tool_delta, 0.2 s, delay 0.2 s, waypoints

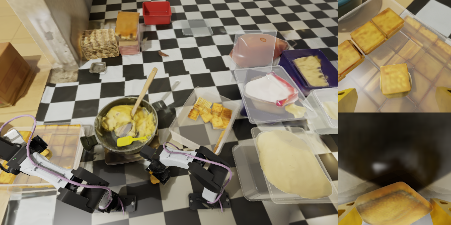R -48 951 226, -13 97 -19, 79 -1 -61, 65. L -594 726 287, -54 68 49, 67 0 74, 76. Camera 967, 1 83 55, 100 -1 0

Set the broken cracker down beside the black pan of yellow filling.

R494502475500502500513 L499501501499500500501
